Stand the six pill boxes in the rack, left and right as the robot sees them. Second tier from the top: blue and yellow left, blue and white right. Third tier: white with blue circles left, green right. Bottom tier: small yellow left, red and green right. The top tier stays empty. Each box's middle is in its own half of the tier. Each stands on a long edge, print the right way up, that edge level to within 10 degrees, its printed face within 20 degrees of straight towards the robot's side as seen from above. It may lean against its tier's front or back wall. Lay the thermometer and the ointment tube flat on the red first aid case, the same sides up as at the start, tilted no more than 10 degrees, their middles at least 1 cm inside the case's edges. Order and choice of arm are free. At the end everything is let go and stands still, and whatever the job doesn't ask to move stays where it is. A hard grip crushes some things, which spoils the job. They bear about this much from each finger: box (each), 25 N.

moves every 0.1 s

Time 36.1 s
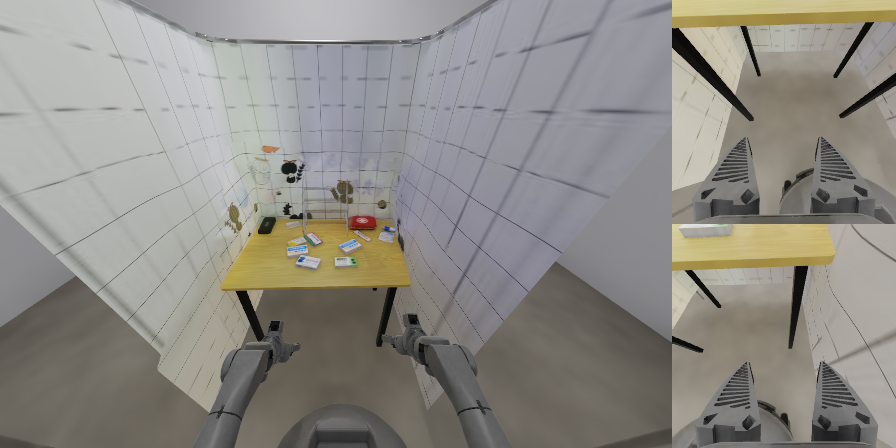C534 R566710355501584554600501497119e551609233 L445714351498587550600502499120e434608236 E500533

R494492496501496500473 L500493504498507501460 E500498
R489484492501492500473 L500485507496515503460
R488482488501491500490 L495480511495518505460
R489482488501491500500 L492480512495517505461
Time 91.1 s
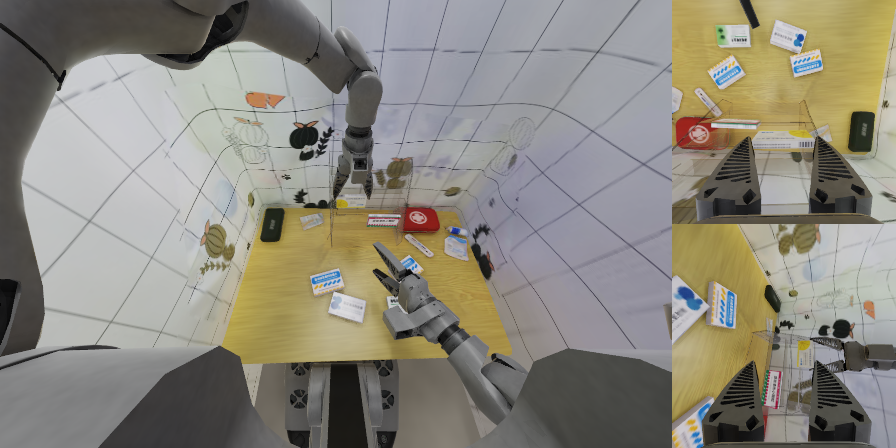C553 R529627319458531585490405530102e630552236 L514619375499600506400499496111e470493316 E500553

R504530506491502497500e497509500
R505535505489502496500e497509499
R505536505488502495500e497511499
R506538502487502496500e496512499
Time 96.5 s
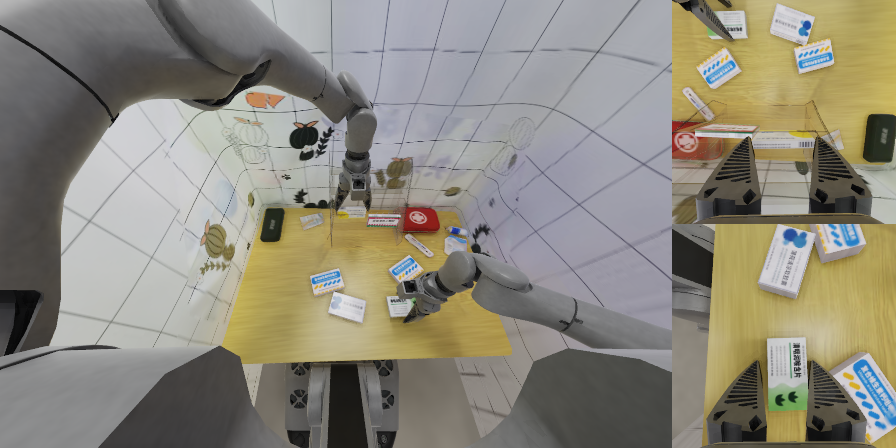C553 R559682296482598499497501600088e620573232 L515636375501600505400501497111e472504318 E500553

R499502503 L497517503
R499502503 L497517502e498514503
R500502503 L497517502e497514503
R500501503 L495512502
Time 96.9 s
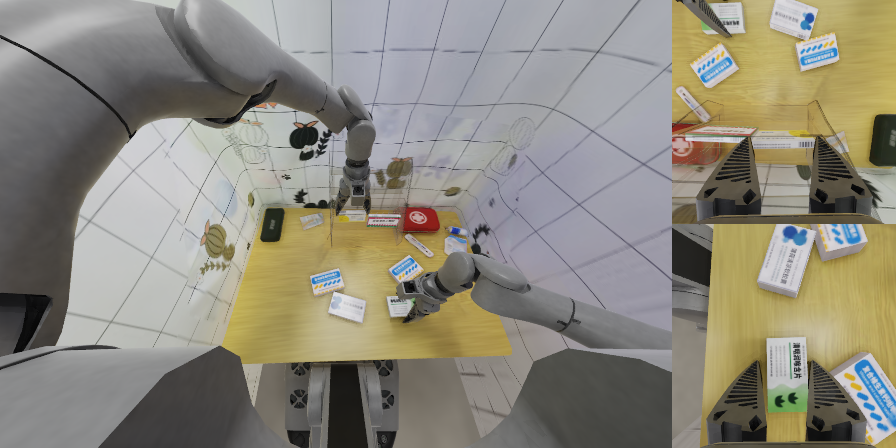C553 R559683296482598499497501600088e620573232 L516641375501600505400501497111e473509319 E500553

R499500502501499500495 L494512503
R499500502501499500495 L495514503
R499500502501499500495e503497503 L497517501
R499500502501499500495e503496503 L497517501
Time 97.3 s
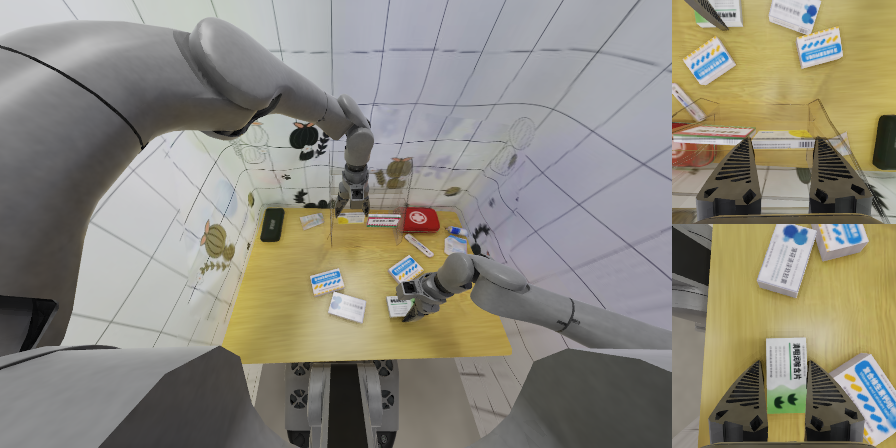C553 R559683297483598500497500600080e620573233 L515646376501600506400501496111e474513319 E500553

R500498502500500500495 L497517501
R499499500500500500495 L497518500
R499499500500500501495 L497512499
R500500500500500500495 L497509499
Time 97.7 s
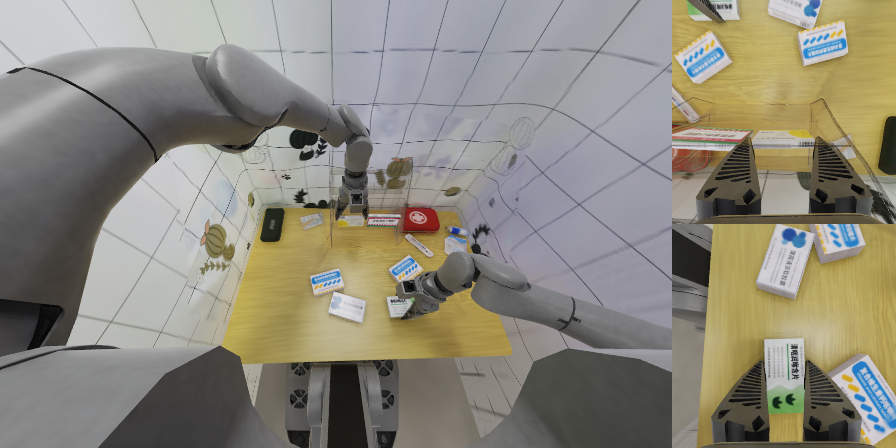C553 R559683297482598500497500600072e621572233 L515651376501600506400501496111e475517319 E500553

R501500499500500500495 L496508500
R501500500500500500495 L496507499500500501514e496506502
R501500501500500500495 L497504500500500501510e495503502
R500500499500500500495 L494503501500500501507
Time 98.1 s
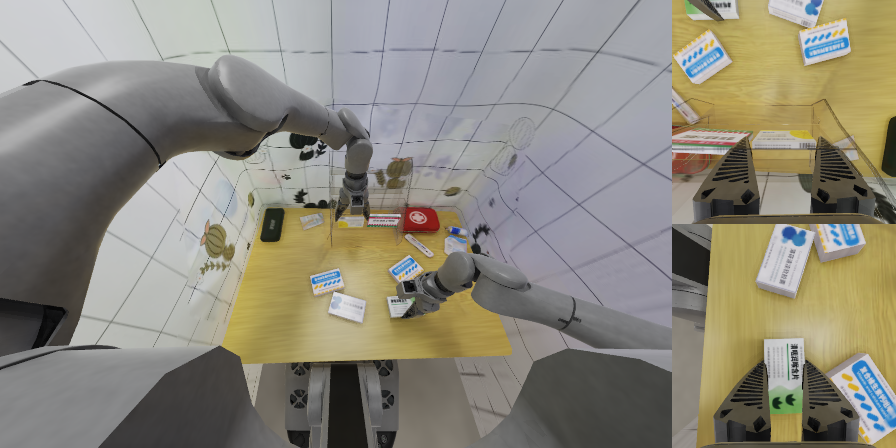C553 R559683297482598500497500600065e621572233 L516653376501600505400501496119e474519319 E500553

R500500499500500500495 L494502501
R500500499500500500495 L496502500
R499500499500500500495 L496502500
R498486506504499499508 L497491499
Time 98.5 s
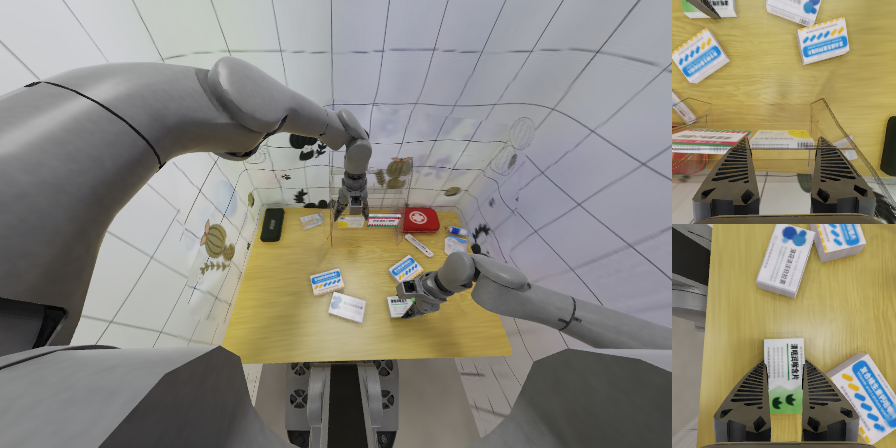C553 R559682297482598500496499600065e621571233 L515653376500600505400500497120e474519320 E500553

R496471514509497498500 L498480499
R498473517515496496500 L500478502
R499481514518495496500 L500482503
R498483511517495496500 L500483502
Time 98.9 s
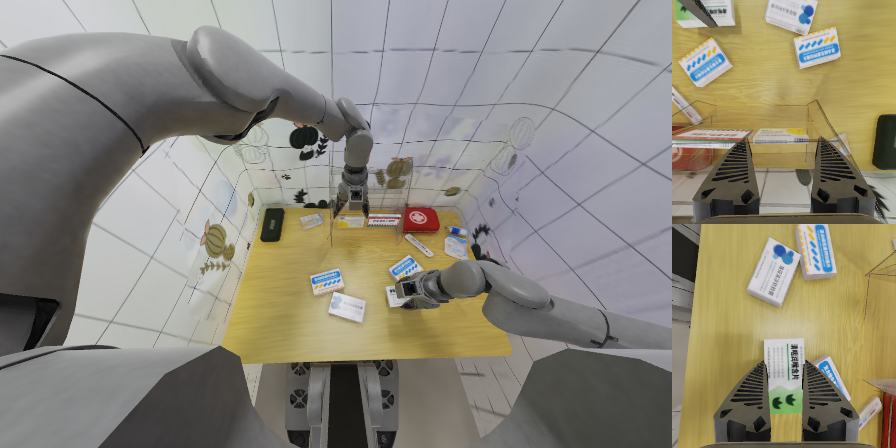C553 R557673304485597518491480598065e624566231 L514647375500600505400500498120e472514320 E500553

R498482512517495495500e500493478 L500483502
R496481515518495495500e497497477 L500481502
R493481514517495497500 L500480501
R494478519518495497500 L500478502
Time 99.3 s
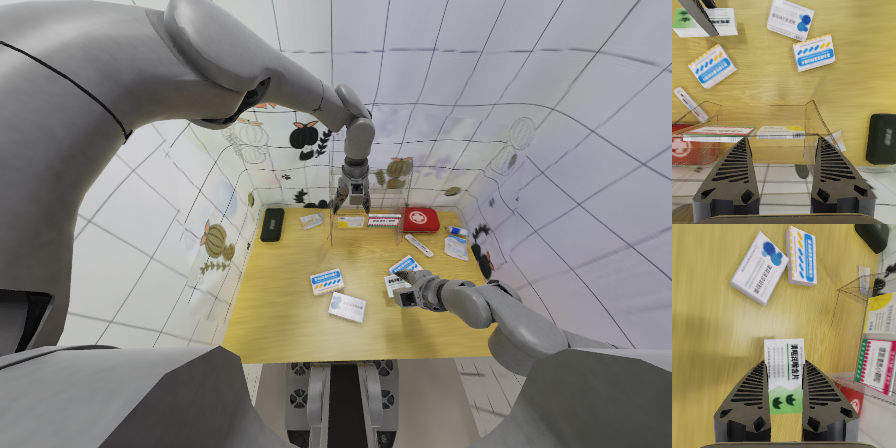C553 R555663313489589545480454586065e624564223 L514639375500600505400500498120e470507320 E500553

R495477522518495496500e495502482 L500477502
R494476524518496496500e491507481 L503475501501499500495
R491477523517496496500 L505474500501499500495
R491474527517495496500 L509473500500496499495
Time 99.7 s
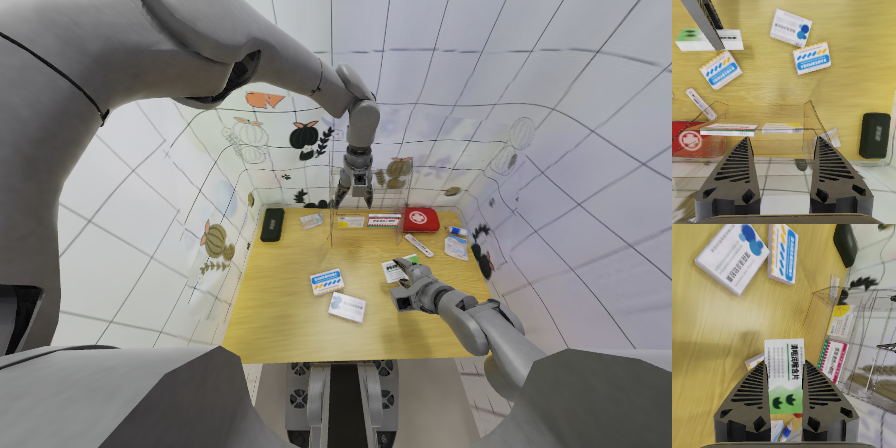C553 R553653323491575566471435570065e621565217 L516629374500600505400500497114e469501319 E500553

R492472532518495496500 L511473500499493499495
R493476527515496497500 L510477501497487498495
R494481522512497498500 L510481502496482496495
R494482521511497498500 L509484502496481496495
